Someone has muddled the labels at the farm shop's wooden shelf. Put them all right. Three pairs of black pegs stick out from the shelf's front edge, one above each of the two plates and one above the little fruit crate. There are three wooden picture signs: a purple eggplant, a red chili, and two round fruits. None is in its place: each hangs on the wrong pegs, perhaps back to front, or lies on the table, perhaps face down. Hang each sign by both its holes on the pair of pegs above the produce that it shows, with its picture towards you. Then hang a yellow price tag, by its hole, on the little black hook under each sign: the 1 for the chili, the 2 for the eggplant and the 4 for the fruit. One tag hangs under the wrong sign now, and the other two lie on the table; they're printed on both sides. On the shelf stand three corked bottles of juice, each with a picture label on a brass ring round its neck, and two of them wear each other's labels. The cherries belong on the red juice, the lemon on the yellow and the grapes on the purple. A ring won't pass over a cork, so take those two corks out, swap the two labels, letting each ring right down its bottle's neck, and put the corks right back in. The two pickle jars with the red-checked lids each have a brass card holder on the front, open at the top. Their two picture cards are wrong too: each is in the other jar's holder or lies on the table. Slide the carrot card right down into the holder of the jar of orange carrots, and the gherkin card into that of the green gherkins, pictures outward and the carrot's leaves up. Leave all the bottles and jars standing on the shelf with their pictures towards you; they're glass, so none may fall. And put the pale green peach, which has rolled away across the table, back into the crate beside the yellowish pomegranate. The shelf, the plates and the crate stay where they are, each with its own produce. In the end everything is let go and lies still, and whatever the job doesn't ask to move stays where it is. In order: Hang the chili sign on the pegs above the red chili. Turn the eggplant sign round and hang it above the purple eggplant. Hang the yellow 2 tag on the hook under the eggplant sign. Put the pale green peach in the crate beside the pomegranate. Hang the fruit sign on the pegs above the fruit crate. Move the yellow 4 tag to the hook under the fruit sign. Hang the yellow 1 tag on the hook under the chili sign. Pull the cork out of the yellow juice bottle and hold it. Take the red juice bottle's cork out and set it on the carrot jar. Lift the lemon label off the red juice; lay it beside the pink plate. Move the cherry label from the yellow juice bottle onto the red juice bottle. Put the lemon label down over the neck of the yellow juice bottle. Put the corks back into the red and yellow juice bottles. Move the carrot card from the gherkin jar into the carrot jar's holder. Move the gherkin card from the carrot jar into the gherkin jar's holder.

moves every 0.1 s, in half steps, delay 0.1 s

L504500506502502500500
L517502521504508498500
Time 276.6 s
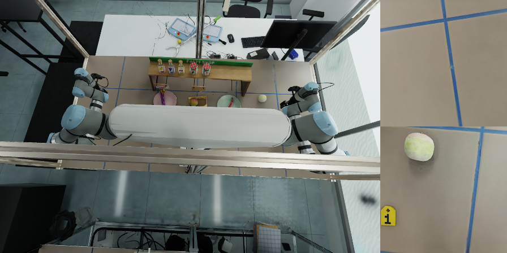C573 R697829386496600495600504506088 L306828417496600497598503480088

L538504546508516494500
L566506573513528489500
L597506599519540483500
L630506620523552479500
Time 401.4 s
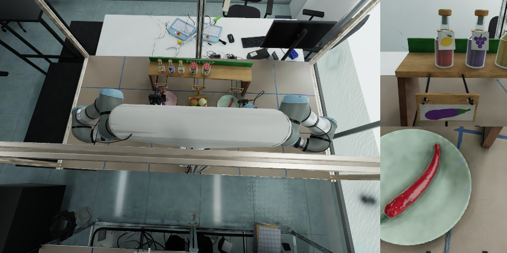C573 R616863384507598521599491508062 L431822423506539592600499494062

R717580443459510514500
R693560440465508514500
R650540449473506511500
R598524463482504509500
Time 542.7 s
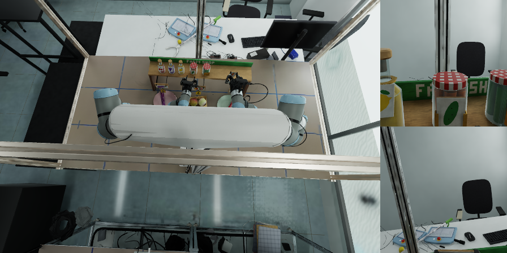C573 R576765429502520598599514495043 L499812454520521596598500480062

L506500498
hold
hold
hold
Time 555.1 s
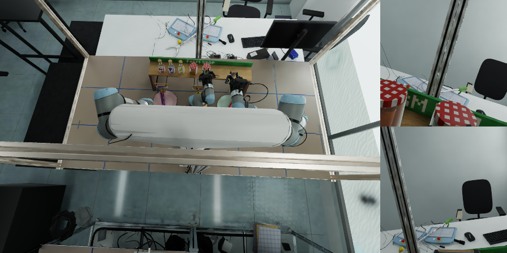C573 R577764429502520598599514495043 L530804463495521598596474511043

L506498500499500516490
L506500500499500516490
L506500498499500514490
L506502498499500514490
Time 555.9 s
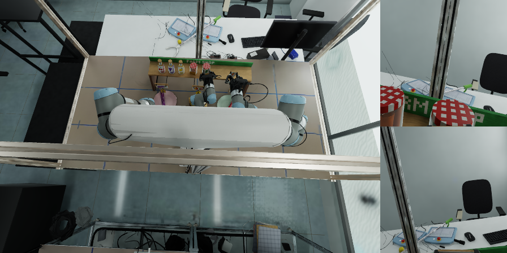C573 R577764429502520598599514495043 L530804464492521597598486511043

L506502496498500508490
L506500496
L504500498
L504500498
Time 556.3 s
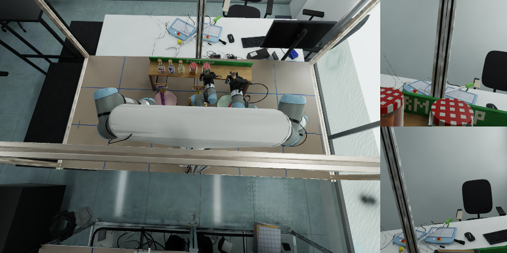C573 R577764429502520598599514495043 L531805463491522597599490511043

L504500498
L504500498
hold
hold
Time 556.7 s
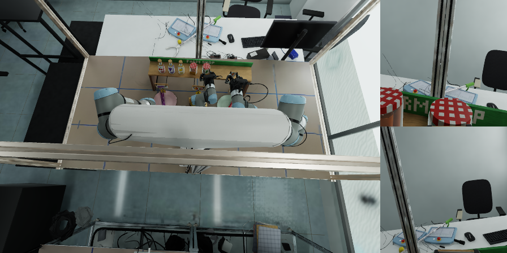C573 R577764429502520598599514495043 L531805463491522597599490511043

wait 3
L500502500
L500504500500500504490
L502506500500500506490
L502508500500498510490
L502508500500498510490
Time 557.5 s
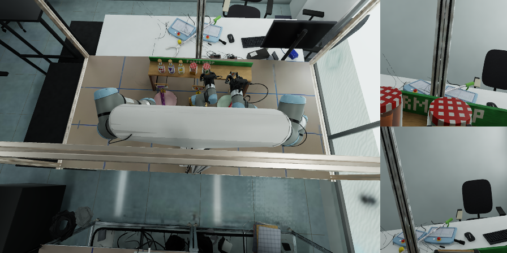C573 R577764429502520598599514495043 L531805463491522597599491511043

L502508500501498512490
L502508502501498512490
L502508502501498512490
L502510502500498510490
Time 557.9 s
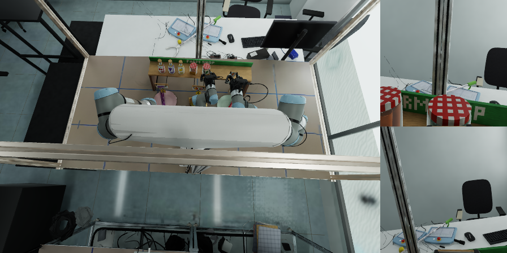C573 R577764429502520598599514495043 L532806463489521597599496512043

L502510502500500508490
L502510500
L500512500
L500510500
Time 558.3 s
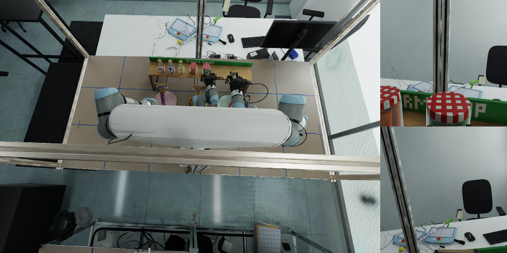C573 R577764429502520598599514495043 L532808463488521597599499512043

L500512500500500504490
L500508500500500502519
L500506500500500502519
L500502500500500502519
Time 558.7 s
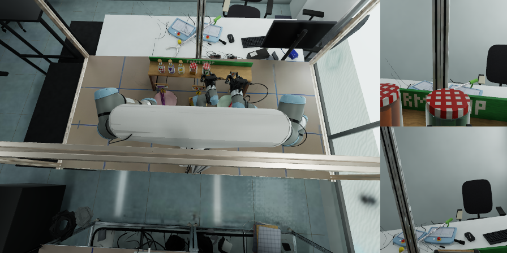C573 R577764429502520598599514495043 L532809463488521597599499512043

L500500500500500502519
L500494496500500502515
L500488490
L499482486500500500526
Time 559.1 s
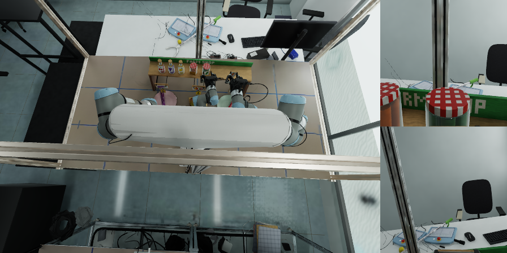C573 R577764429502520598599514495043 L532809463488521597599500512062

L499478482500500500526
L497482484500500500525
L495490488500498500525
L496494494500498500514
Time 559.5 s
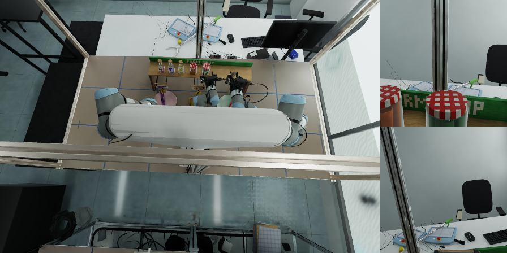C573 R577764429502520598599514495043 L533807461488521597599500512088

L496498498
L496498500
hold
hold
